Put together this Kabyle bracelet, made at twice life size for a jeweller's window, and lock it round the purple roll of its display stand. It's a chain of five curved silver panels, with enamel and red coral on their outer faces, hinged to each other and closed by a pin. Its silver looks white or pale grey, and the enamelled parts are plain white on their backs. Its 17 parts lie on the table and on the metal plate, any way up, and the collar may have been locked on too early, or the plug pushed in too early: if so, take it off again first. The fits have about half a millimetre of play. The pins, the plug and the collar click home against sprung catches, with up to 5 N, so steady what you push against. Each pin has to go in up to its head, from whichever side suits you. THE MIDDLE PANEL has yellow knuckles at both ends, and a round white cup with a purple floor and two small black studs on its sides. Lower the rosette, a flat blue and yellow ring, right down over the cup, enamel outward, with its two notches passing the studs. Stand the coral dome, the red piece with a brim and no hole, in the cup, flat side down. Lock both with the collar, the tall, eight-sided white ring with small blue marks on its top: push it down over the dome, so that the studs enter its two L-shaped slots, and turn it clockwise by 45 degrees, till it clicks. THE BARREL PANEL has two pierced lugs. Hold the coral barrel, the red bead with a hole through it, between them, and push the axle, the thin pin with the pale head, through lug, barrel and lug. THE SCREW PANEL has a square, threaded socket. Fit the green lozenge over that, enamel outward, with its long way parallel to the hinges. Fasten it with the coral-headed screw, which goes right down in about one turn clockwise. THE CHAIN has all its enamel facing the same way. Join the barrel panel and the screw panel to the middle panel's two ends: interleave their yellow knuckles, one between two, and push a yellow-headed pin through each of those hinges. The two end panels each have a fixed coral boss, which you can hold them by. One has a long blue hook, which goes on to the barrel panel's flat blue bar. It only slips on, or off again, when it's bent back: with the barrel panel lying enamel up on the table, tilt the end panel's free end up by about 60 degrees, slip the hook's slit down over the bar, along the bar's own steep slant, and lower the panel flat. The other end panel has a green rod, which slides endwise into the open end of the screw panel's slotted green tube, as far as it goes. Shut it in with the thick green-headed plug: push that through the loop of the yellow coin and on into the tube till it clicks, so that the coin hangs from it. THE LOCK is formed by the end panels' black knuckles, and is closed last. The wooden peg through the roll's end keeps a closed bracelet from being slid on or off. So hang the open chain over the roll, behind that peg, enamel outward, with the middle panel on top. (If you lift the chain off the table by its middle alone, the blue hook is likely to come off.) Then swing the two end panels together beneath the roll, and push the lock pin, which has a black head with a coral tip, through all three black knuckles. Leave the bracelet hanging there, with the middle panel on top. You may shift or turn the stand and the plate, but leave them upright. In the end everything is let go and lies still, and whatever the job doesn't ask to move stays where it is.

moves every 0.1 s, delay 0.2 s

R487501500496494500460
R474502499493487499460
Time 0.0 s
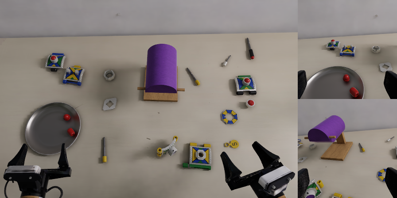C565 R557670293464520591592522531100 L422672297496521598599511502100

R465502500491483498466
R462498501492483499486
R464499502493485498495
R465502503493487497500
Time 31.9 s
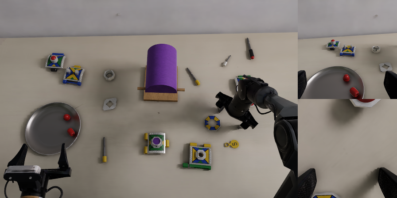C565 R569718333501600498568498426081 L422672297496521598599511502100

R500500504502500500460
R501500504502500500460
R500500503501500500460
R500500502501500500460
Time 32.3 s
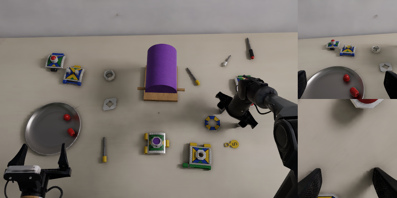C565 R569718334501600499568499426046 L422672297496521598599511502100

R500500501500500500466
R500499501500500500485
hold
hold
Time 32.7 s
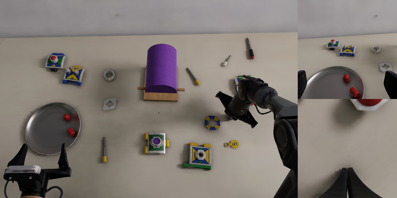C565 R569718334501600500568499426000 L422672297496521598599511502100

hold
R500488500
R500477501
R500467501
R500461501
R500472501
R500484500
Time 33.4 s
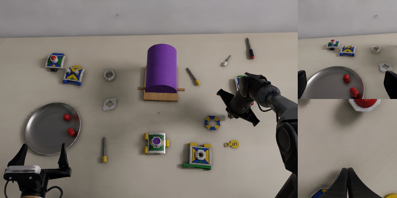C565 R569711334501600500568499426000 L422672297496521598599511502100

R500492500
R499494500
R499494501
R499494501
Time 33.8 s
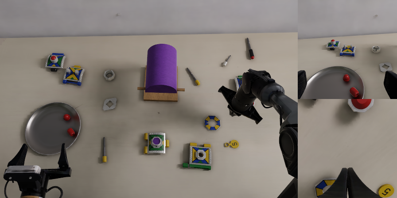C565 R569708334501600499568498426000 L422672297496521598599511502100

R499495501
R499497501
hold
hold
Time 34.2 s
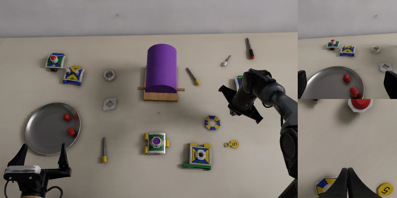C565 R569707334501600500568499426000 L422672297496521598599511502100

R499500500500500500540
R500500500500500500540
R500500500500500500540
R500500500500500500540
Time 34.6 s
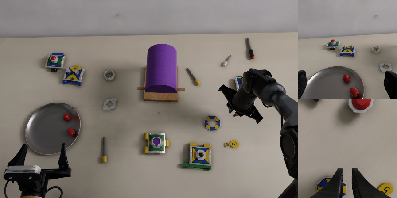C565 R569707334501600500568499426031 L422672297496521598599511502100

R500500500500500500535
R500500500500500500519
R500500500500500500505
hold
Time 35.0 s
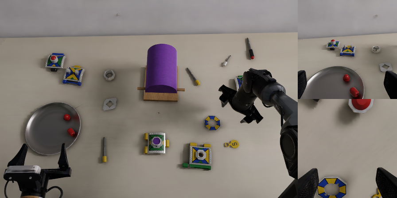C565 R569707334501600500567499426079 L422672297496521598599511502100

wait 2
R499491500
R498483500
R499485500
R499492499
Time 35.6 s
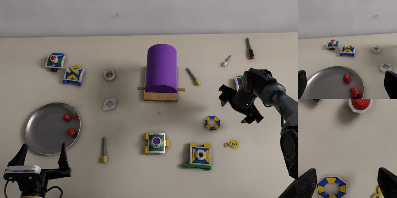C565 R569704335501600500567499426079 L422672297496521598599511502100

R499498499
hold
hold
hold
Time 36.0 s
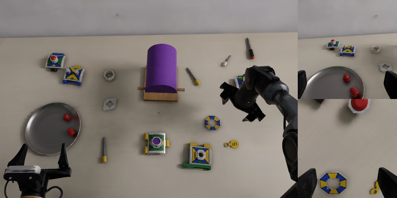C565 R569702335501600500567499426079 L422672297496521598599511502100

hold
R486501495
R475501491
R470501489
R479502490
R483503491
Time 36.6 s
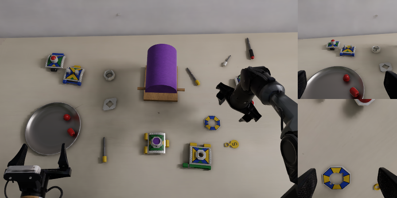C565 R563702333501600500568499427079 L422672297496521598599511502100

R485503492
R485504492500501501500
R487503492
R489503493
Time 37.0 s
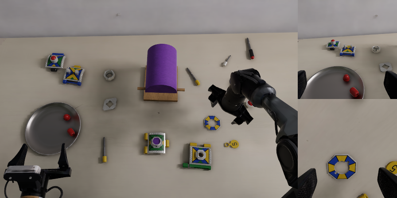C565 R558701331501600500568499426079 L422672297496521598599511502100

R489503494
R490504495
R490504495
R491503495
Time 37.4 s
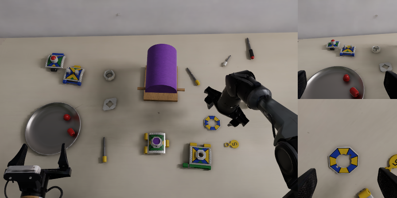C565 R555701330501600500568499426079 L422672297496521598599511502100

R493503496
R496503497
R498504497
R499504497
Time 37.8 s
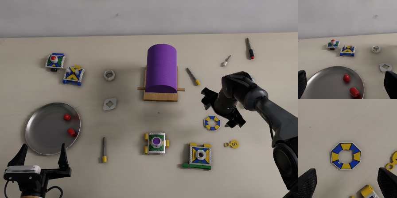C565 R553701329501600500568499426079 L422672297496521598599511502100

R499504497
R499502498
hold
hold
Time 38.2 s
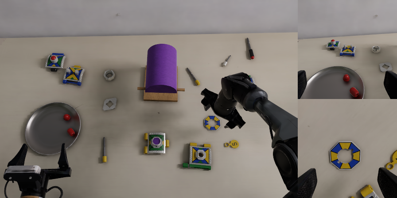C565 R553702329501600500567499426079 L422672297496521598599511502100

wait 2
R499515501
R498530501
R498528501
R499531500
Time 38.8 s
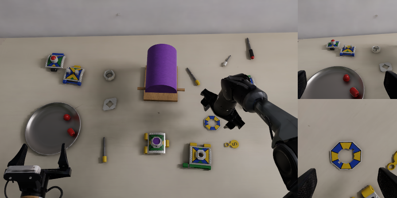C565 R552705329501600501567500426079 L422672297496521598599511502100

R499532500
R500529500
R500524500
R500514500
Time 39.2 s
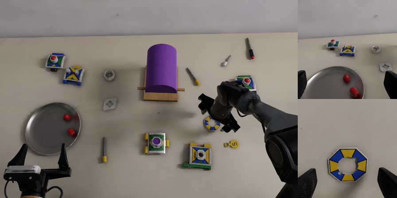C565 R552714329501600501567500426079 L422672297496521598599511502100

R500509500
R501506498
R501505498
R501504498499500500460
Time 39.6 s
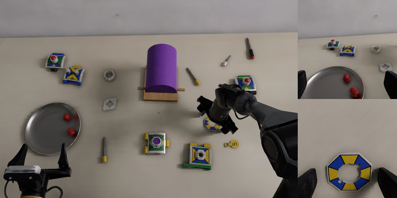C565 R552717329500600501567501426079 L422672297496521598599511502100

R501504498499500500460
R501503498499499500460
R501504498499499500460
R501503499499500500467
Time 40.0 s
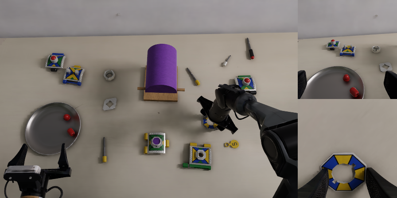C565 R552717329500600501567501426033 L422672297496521598599511502100

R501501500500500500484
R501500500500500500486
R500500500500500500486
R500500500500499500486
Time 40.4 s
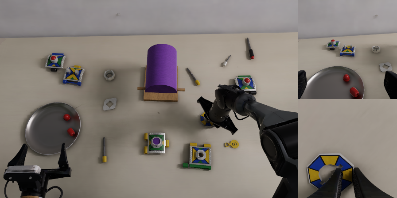C565 R552718329500600500567500426015 L422672297496521598599511502100

R500489500
R500478500
R500468500
R500460502
R499468503
R499479503
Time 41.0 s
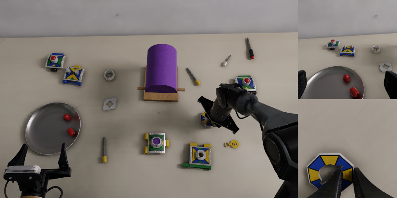C565 R552712328501600500568499426015 L422672297496521598599511502100

R500488503
R500491503
R499491504
R499491504
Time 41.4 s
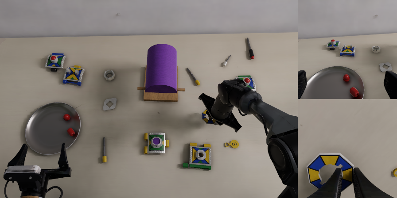C565 R552709328501600499568499426015 L422672297496521598599511502100

R499492503
R500495502
R500498501
hold
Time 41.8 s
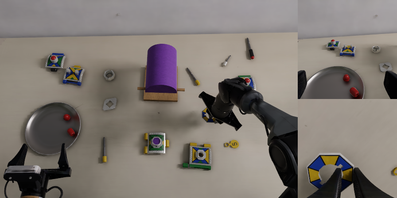C565 R552707329500600501568500426015 L422672297496521598599511502100

R500507500
R500514500
R500521500
R500527499
R501529497
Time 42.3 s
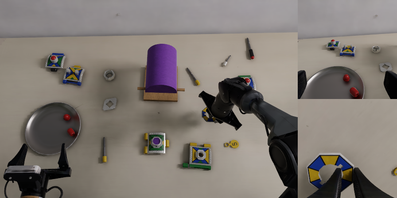C565 R551708330500600501568501426015 L422672297496521598599511502100

R501529497
R501521497499501500540
R501514497499501500540
R501509497499500499540
